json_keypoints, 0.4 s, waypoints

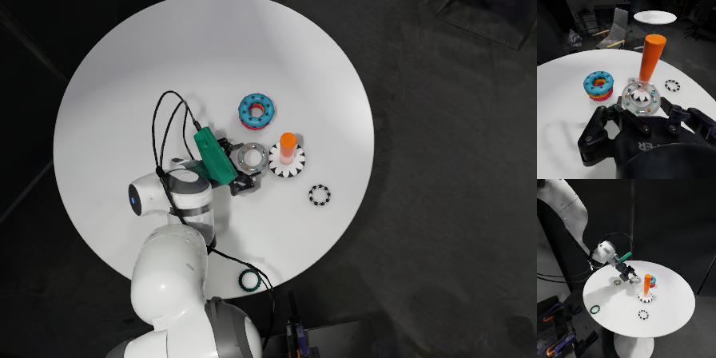R 643 -96 112, 28 -75 -61, -94 -33 -2, 83. Camera 323 -88 1294, 21 -4 -98, -20 -98 -1
{"arm": {"points": [609.7, -6.9, 184.8, 691.6, -79.2, 113.1, 594.1, -113.7, 111.1]}}

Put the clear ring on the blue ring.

{"arm": {"points": [695.9, -34.9, 190.6, 767.7, -104.1, 116.6, 711.3, -133.3, 116.5]}}
